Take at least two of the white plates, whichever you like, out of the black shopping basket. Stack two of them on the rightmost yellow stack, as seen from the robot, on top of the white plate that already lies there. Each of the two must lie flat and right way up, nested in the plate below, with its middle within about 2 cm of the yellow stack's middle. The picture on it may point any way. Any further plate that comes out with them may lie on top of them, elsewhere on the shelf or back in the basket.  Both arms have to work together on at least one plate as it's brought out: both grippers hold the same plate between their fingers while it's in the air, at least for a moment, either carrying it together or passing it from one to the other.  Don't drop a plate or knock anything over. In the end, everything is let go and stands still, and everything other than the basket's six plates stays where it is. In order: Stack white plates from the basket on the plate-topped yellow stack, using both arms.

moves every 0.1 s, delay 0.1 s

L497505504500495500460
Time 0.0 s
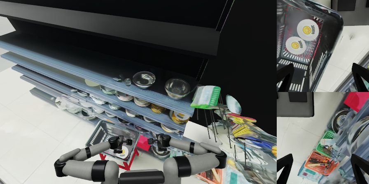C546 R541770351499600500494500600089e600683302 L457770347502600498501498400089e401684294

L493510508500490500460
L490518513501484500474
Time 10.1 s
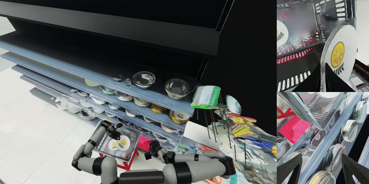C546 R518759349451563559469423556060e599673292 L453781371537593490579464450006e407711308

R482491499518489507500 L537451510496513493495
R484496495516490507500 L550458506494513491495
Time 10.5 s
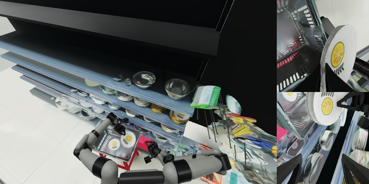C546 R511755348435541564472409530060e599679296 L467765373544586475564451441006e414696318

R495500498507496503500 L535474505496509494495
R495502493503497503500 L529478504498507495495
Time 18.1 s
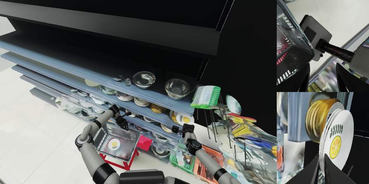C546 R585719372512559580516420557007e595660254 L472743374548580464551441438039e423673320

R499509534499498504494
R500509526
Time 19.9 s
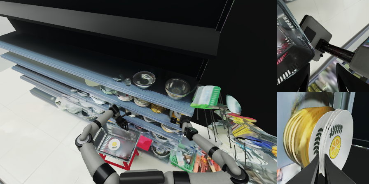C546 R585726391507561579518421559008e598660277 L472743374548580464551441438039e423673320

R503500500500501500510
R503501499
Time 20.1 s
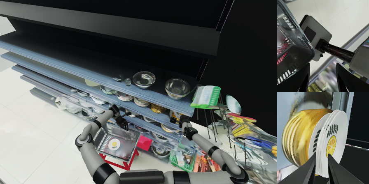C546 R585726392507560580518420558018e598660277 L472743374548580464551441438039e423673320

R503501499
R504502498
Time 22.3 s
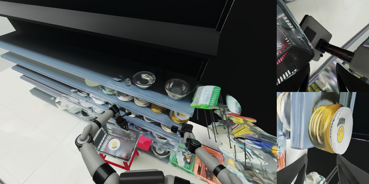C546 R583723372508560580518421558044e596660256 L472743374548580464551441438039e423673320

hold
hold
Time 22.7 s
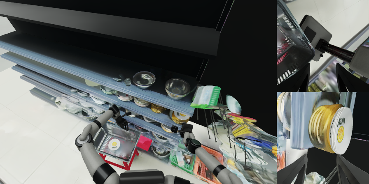C546 R583723372508560580518421558044e596660256 L472743374548580464551441438039e423673320

hold
hold
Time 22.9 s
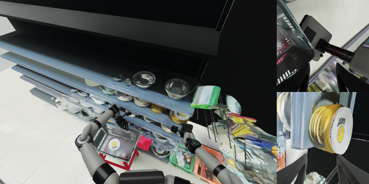C546 R583723372508560580518421558044e596660256 L472743374548580464551441438039e423673320

hold
hold
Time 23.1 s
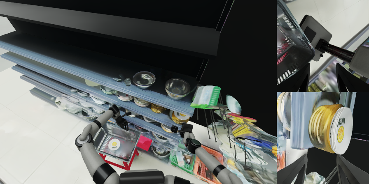C546 R583723372508560580518421558044e596660256 L472743374548580464551441438039e423673320

hold
hold
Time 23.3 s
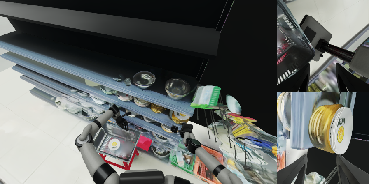C546 R583723372508560580518421558044e596660256 L472743374548580464551441438039e423673320

done
